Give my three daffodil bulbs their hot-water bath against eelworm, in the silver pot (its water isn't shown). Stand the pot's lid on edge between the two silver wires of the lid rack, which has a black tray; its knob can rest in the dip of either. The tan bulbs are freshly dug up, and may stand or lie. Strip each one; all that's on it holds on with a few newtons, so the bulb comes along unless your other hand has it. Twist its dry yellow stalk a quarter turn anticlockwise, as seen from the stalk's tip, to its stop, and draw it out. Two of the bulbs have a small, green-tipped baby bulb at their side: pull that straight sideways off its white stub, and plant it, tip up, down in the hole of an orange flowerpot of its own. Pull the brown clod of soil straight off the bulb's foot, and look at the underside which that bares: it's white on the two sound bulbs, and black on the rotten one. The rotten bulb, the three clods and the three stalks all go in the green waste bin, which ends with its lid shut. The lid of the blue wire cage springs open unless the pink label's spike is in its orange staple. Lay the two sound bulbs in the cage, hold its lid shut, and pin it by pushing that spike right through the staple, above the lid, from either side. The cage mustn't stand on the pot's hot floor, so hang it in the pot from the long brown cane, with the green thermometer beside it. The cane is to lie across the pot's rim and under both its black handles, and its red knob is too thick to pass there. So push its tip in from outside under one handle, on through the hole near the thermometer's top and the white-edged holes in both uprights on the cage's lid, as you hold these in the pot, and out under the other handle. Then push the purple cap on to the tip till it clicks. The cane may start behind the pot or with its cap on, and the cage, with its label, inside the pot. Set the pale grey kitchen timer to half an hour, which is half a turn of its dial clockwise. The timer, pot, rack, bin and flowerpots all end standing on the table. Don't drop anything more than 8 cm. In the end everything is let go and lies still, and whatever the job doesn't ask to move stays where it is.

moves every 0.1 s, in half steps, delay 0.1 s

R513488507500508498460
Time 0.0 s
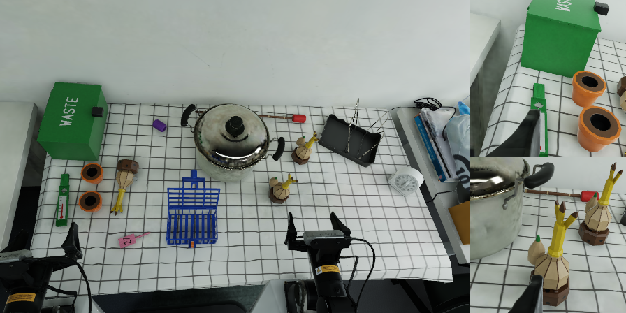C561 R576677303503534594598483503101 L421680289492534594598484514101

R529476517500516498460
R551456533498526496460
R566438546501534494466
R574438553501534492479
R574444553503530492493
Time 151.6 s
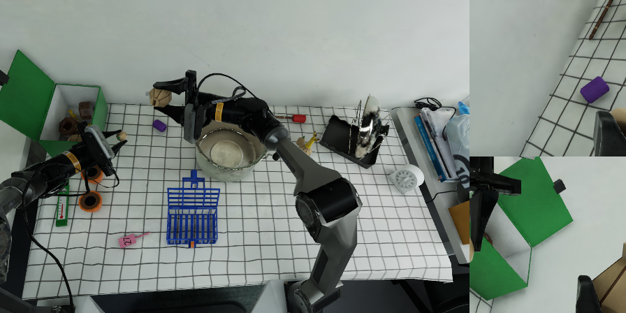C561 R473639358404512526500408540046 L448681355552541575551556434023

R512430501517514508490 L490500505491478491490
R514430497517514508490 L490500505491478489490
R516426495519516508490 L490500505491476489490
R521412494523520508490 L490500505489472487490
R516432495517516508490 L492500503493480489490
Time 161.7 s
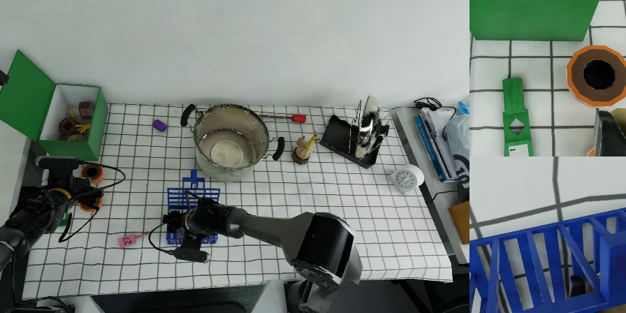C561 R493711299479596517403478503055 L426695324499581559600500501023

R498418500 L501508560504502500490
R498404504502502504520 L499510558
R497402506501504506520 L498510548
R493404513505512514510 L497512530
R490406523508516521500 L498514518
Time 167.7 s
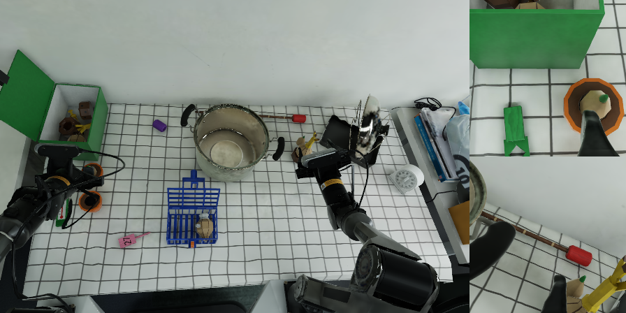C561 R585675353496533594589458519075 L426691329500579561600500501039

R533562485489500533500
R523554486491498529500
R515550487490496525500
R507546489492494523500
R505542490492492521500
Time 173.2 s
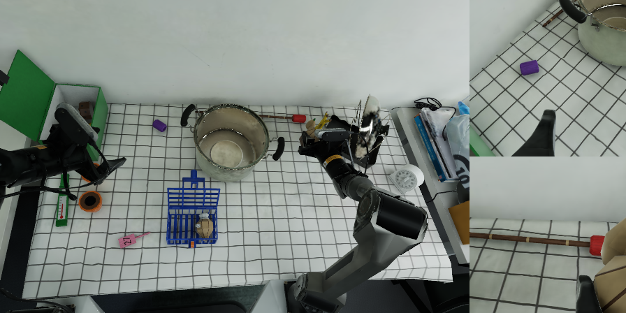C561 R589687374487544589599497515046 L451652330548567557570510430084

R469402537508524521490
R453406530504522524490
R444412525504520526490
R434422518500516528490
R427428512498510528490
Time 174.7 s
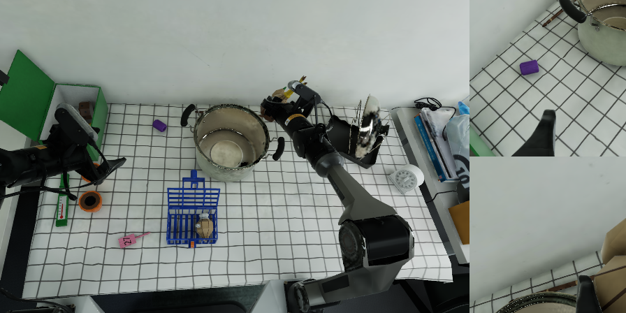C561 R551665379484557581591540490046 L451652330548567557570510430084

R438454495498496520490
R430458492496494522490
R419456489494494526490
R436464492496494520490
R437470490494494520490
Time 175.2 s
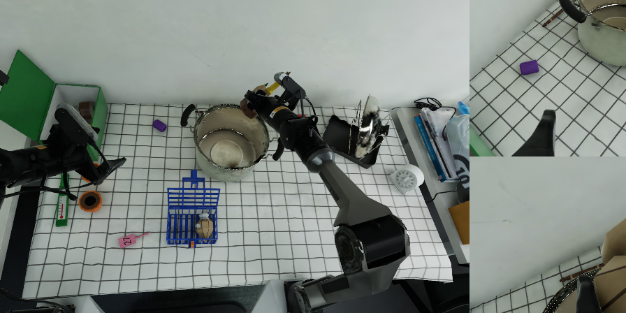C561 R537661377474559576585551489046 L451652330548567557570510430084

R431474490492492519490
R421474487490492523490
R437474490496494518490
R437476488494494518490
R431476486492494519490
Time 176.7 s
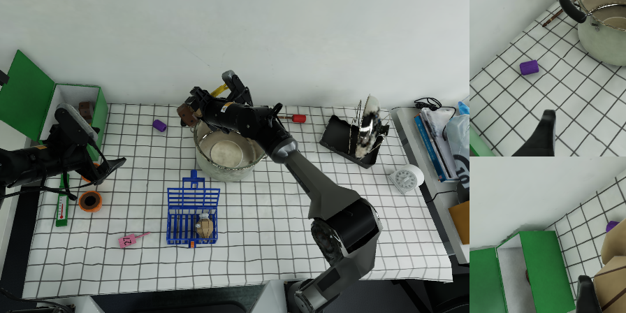C561 R495661363443565551565573480046 L451652330548567557570510430084

R444488475489494515490
R439490468486494517490
R429492464484494519490
R444490471489496515490
R447492469489494513490
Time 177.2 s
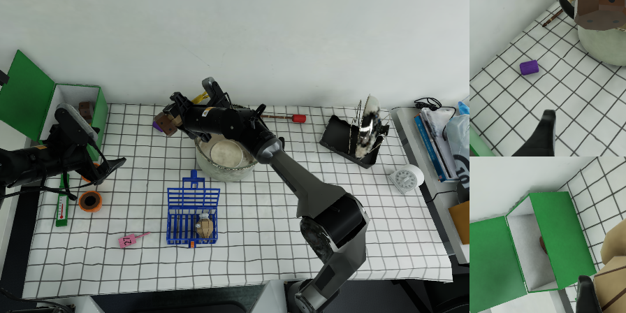C561 R480663355434565539559576473046 L451652330548567557570510430084

R448492469489496513490
R450492472487496513490
R454492472489496511490
R464490479493496509490
R471486483495498508490
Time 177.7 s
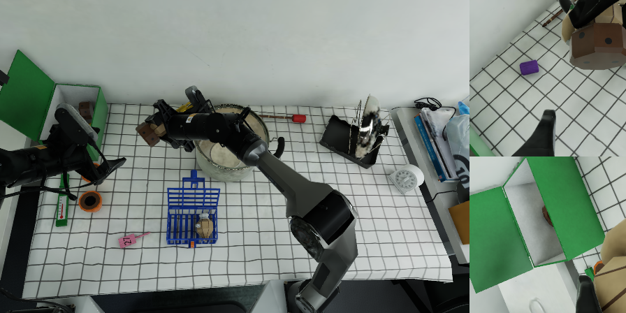C561 R472666349430565530557576468046 L451652330548567557570510430084

R477486488495500508490
R481484490497500508490
R483484492497500508490
R483484492497498506490
R483484492499498506490
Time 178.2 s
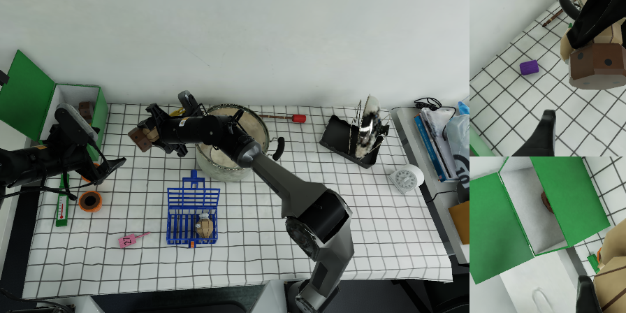C561 R468667345429565526556575465046 L451652330548567557570510430084

R483486490499500506490
R486484495499500506490
R490482499
R496482504
R496480504
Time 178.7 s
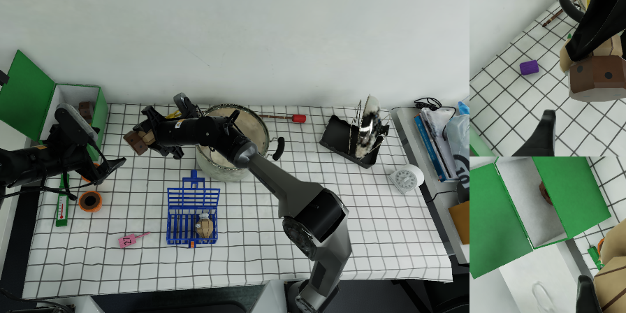C561 R466668344428565524556575464046 L451652330548567557570510430084

R498480504504502504490
R498480504504502504490
R498482504
R498484504
R498486502
R500490502
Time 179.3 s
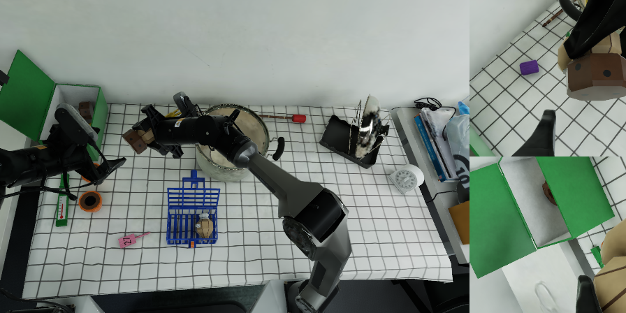C561 R466667344427564524555575464046 L451652330548567557570510430084

R500492502
R500492502
R500494502
hold
hold
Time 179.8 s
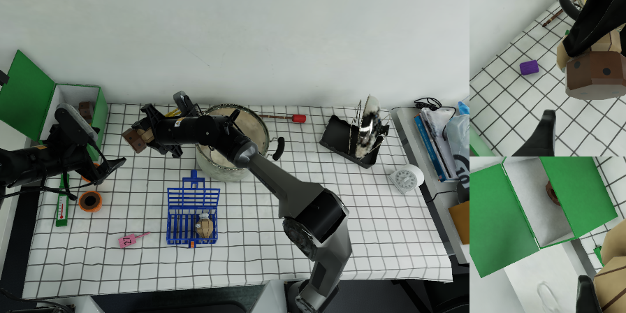C561 R466666344427564525554576464046 L451652330548567557570510430084

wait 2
L507508509
L515516515500502498500
L522530528498502496500
L529542541
L532548547496500496500
L532550547
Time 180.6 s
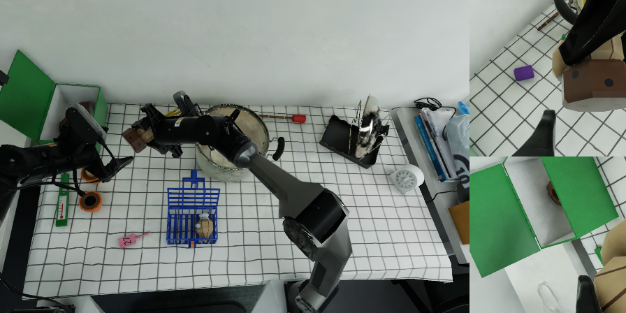C561 R465666344427564525554576464046 L455656333550566556569508428084

L527544540498498496500
L523540536
L516530527498500496500
L512522521
L507516515
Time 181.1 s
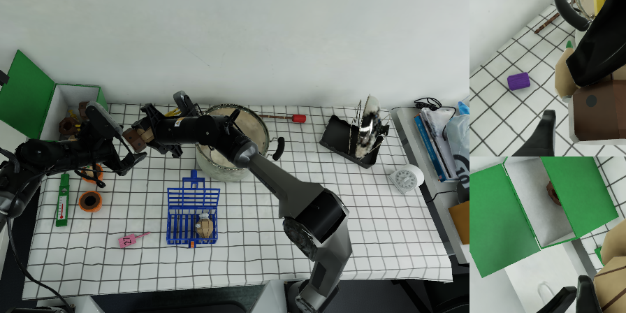C561 R465666344427564525554576464046 L460663339552565555569506428084

L503510510
L501506508
L501506508
L501506508500498502460
L501506508500498502460
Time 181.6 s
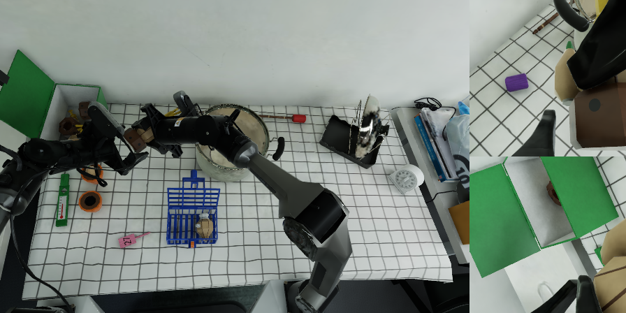C561 R465666344427564525554576464046 L461664340552565555569505428070

L499504506500498500460
L500502502500500500460
L502502502500500500460
L502502500498500500460
L496506496
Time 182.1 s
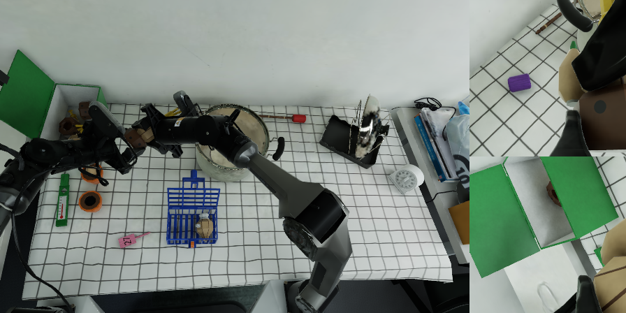C561 R466666344427564525554576464046 L460664341552565556570506428058

L491508491496498502490
L484514480494496501490
L477520470492494501490
L471524461490494503490
R504498502 L469526459490494503490
R507498509 L471526465492496503490
R511496515 L469526469493496505490
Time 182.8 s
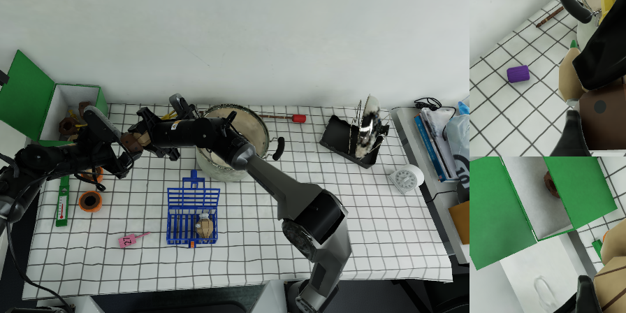C561 R464666341427564522555576465046 L458665338551566556572504431058

R512496519 L468524471493498505490
R512494519 L468524471493498505490
R503494508 L472520473495500506490
R491504487 L484504480
R490514479496494498490 L487494483
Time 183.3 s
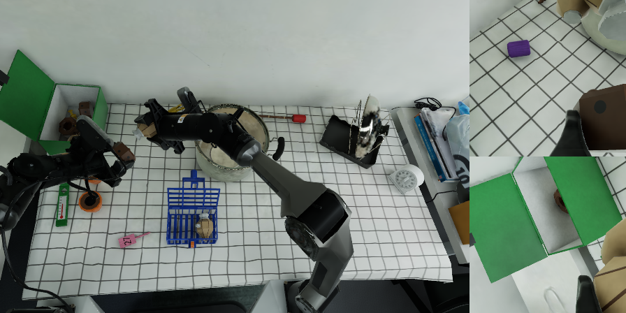C561 R467664347427562528552578464046 L454670334548569554573502432058

R490516479496494498490 L488492481
R493514483496494498490 L487492483
R497514488496496498490 L491492487
R501512492 L495490490
R500510496 L497488492
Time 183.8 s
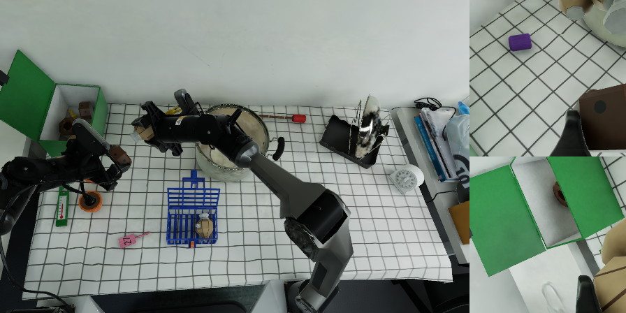C561 R466664345426562526553577465046 L452671332548570554573503432058

R500506498 L499488492
R500504500 L499488492
L499492494
L498496496
hold
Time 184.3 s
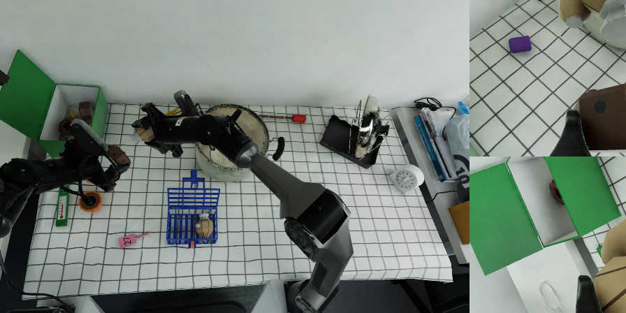C561 R466665344426563525553577465046 L452669331548569554573503432058

hold
hold
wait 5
R499502510508498497490 L484502517501502508490
R498506518519498494490 L469506533501502516490
R498506526527496490490 L451510554502506524490
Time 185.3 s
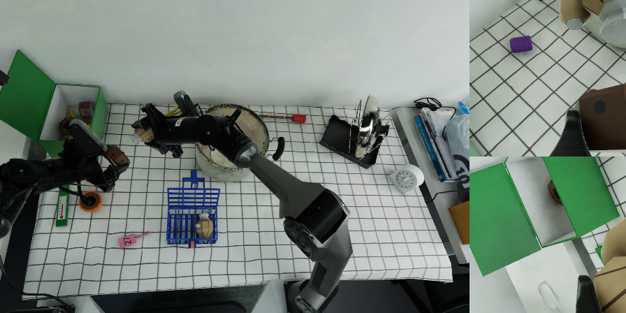C561 R466666344427563525554577465046 L451669332547569555573505431058

R497502534533496489490 L442516563499508530490
R495502534535494489490 L438518565499508530490
R495500532537492489490 L438520565499510532490
R494496528537492489490 L438520567497512532490
R494496526537492489490 L438522567497512532490
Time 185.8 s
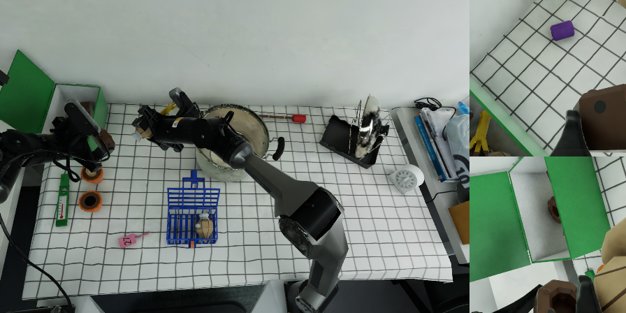C561 R465668349430563533561577482046 L439670344536576553567518428058

R494496518527494492490 L456518546496508522490
R497500514525492492490 L456520546496510522490
R497502512527490490490 L449520554496512526490
R495504512533490487490 L440522565495512530490
R493504509535488487490 L436526567493512532490
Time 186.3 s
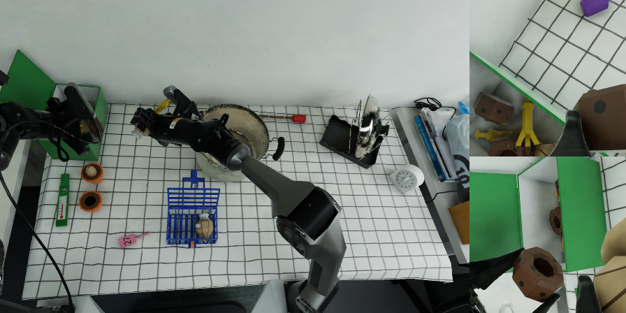C561 R465669352431561539566575499046 L430673355528583549557527422058

R493502507535488487490 L434526566493510532490
R495502508535488487490 L436526563493510532490
R495500506535488487490 L436526563493506532490
R496498504535486487490 L434526562495504532490
R496496504535486487490 L437526559495504530490
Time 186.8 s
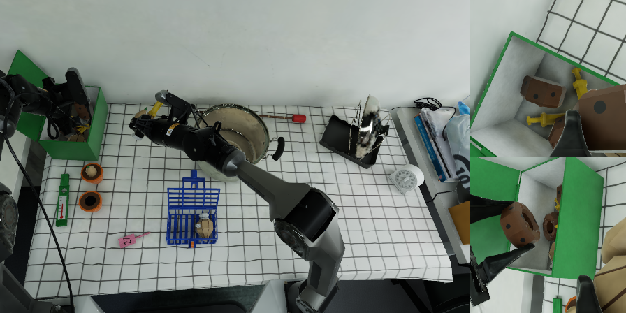C561 R464671353433559545572566520046 L418677369514589544543534417058

R498492502539486487490 L436526561497504532490
R500490500543486488490 L436526565497502532490
R500486500535490491490 L450520548498500526490
R504478502539490489490 L462520539498500520490
R506470503545488490490 L469518535500502518490
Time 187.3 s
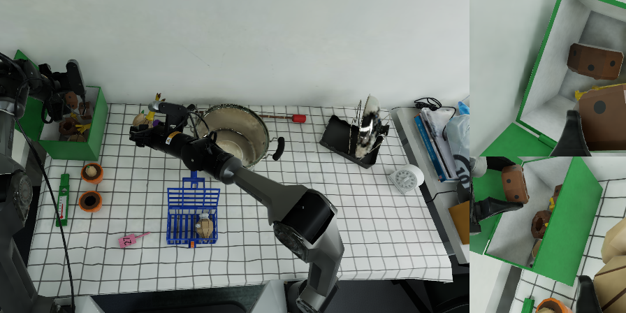C561 R464674353434557550575552539046 L407682380498591542533540414058

R510466505553488487490 L477518532501502516490
R510464505555488487490 L484518527501502514490
R513460507555490487490 L490520519501502510490
R517458510553494487490 L495520514501502506490
R521456512553496487490 L499522512
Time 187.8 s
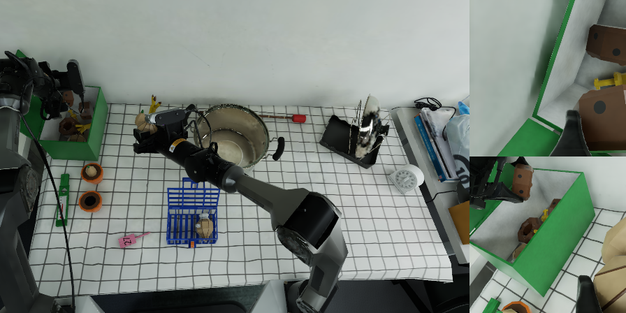C561 R466673354435548560575528560046 L403685384492591541529541414058

R523456514553496487490 L499526512
R525456514554496485490 L501536512
R525454514554496483490 L501542510
R525454516554496481490 L501550512
R525452516554496481490 L503554512
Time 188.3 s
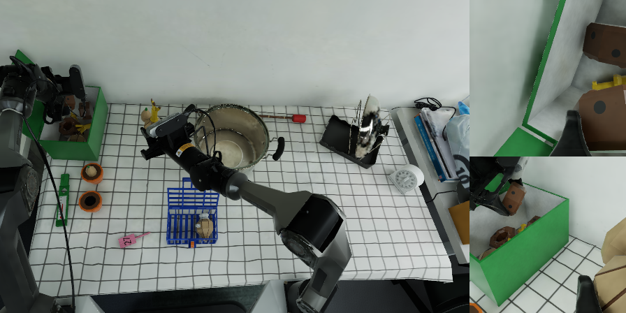C561 R471669356438535571574494567046 L402691384491591541529542414058

R525454516554496481490 L503552512
R525454516552496478490 L505546510
R523454516552496478490 L505530510504502502522
R519456514550496476490 L505516510504502502522
R517458514550494476490 L505508510504502502518
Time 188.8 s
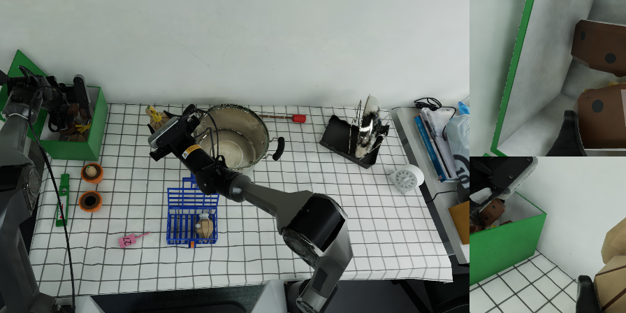C561 R474665359440524576567464564046 L402698385491591541529542414069

R515462511548494476490 L505508508
R511466509540494479490 L505508508
R507472507534494483490 L507508507
R506478505523496490490 L506488505
R504482502514498497490 L502468502
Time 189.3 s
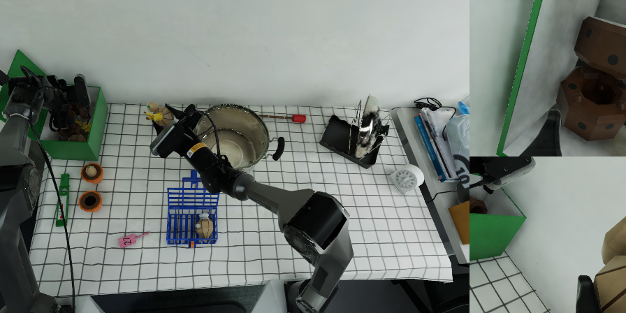C561 R476661361439515578556438555046 L402698386491590542528543414079

R504484502508498501490 L502440498
R502486500506500503490 L505418494
R502486500506500503490 L507418491
R502486500506500505490 L522418480501504506469
R502488500 L535422471501508510469
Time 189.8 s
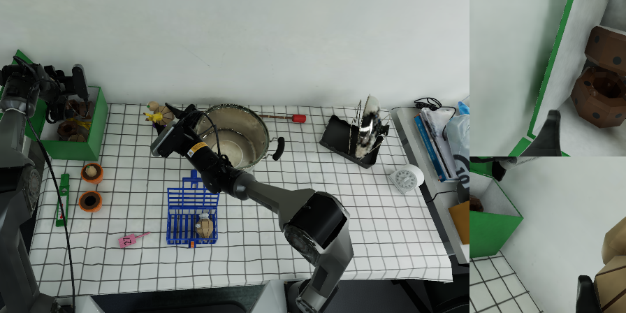C561 R476660361439513578554435553046 L404688386491590542527543414072

R502490500 L541426465501510510482
R502494500 L548434458499516512500
L550442454499518514500
L555446451498522518500
L537460463499518514500
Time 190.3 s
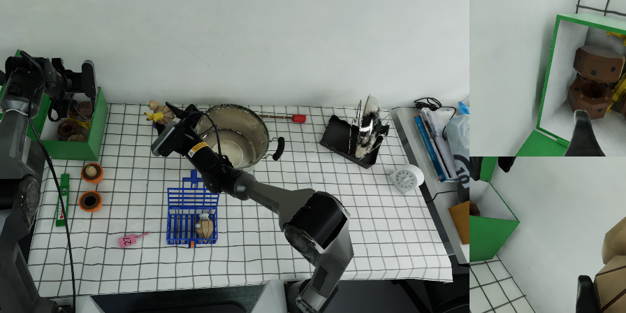C561 R477659361439511578555435552046 L416673379490589545513546412048

L539458467499518514500
L543454466501520514500
L550448458503522516500
L539458467503518512500
L541456469505518510500
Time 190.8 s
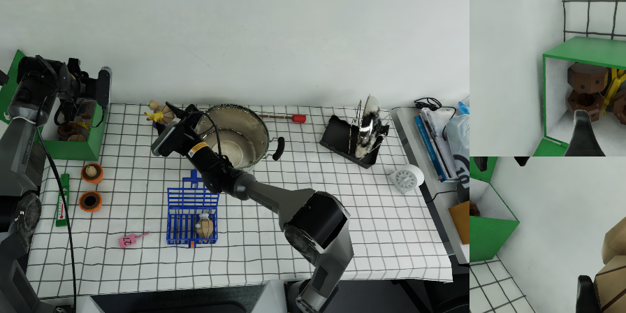C561 R477659361439511578555435552046 L426665374489587548498548412048

L545452468505520510500
L549446464507522513500
L541456471507516511500
L539456469507516509500
L543454468509518509500
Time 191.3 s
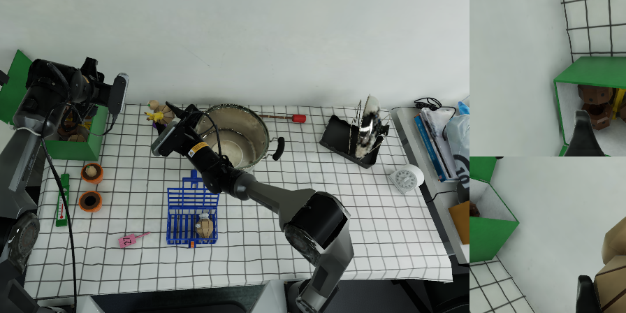C561 R477659361439511578555435552046 L437656368492584554482552416048

L551446464511520509500
L538456473509516507500
L539456471512516505500
L543454466512518505500
L552446460513522507500
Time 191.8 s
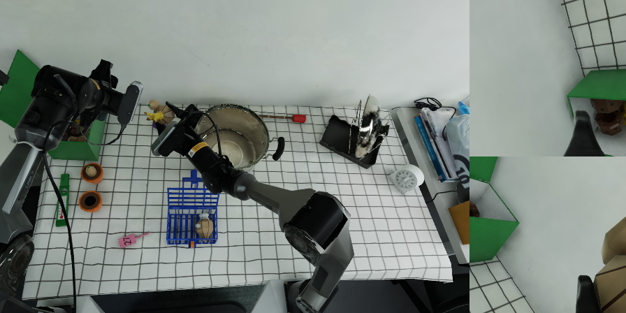C561 R477659361439511578555435552046 L447648362496581559471556422048

L539456471512516505500
L537458467512518505500
L542460460512520505500
L551454450512524505500
L537462465510518505500
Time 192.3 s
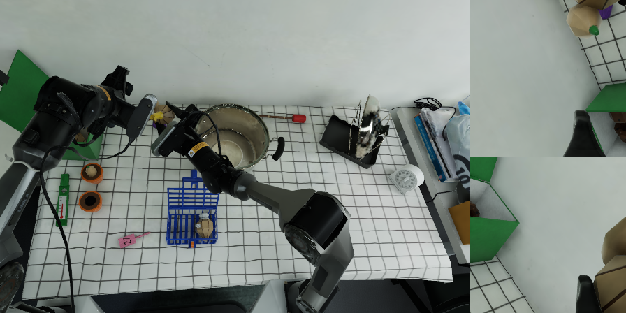C561 R477659361439511578555435552046 L458640354504577564458560431048

L533468463508518505500
L530474460506518505500
L530476456506520505500
L526478460506518505500
L521482468504514504500
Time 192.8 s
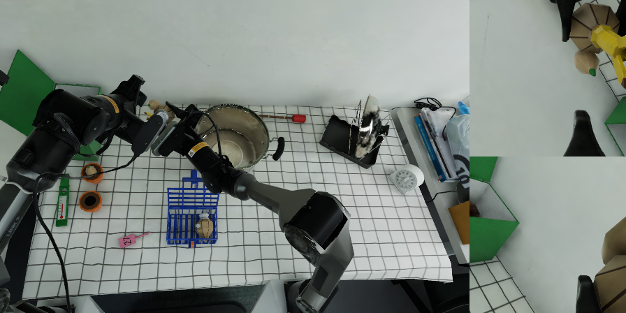C561 R477659361439511578555435552046 L467634346512573567447562442048

L512488479502508502500
L508492481500506502500
L506494480500506502500
L508494479500508502500
L508494477500508502500
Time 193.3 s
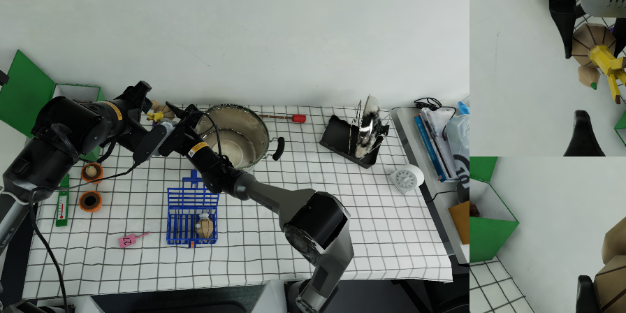C561 R477659361439511578555435552046 L470633343515572567443562446048

L508494477498506502500
L508494477498506500500
L506496480498506500500
L503496486
L501496490
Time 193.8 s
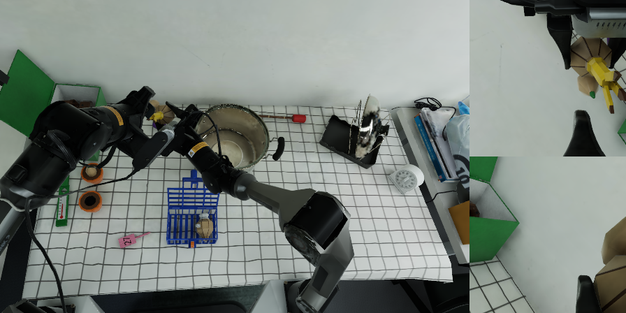C561 R477659361439511578555435552046 L472632340518573567440562449048

L499498492
L499496492
L499498492
L499498494
L498498496
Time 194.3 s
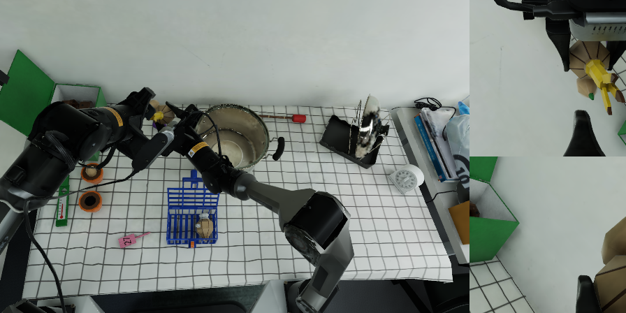C561 R477659361439511578555435552046 L472632339518573566440561449048

hold
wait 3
L503510508
L505518516
L509532531500498498500
L512544545498498496500
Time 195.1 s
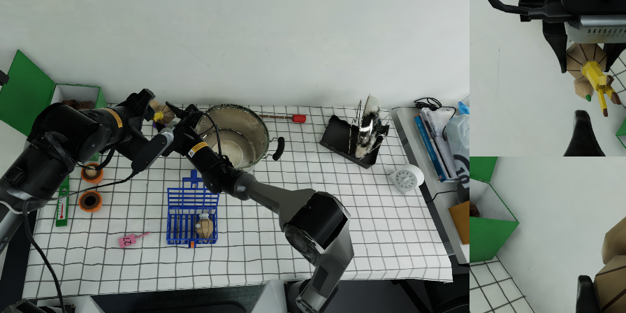C561 R477659361439511578555435552046 L473633339518573566440561449048

L515556554498496496500
L513560555496496496500
L512552549498496496500
L508544545498496496500
L505532535
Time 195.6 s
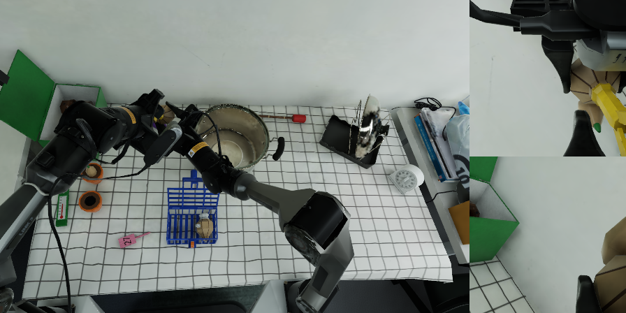C561 R477659361439511578555435552046 L476642347520574564441561447048

L504524528
L500516520
L499510516
L497508514
L497508512
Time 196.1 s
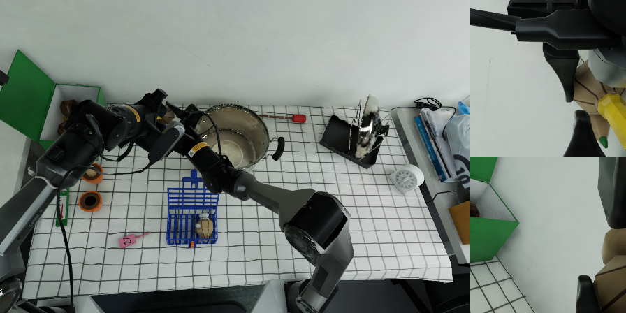C561 R477659361439511578555435552046 L477645349520574564442562447048

L499508512500498498460
L497508512500498498460
L497508510500498500466
L499504506500500500485
L498504504500500500486
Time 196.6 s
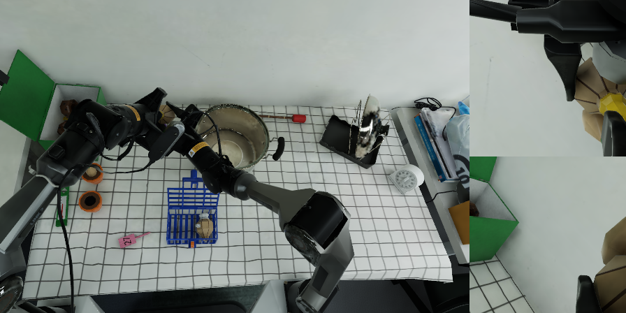C561 R477659361439511578555435552046 L477646350520574564443562446014

L498504504500500500486
L498504504500498500487
R498500498500498500514 L498502504
R498500500500500500513 L498502502
R498500500500500500511
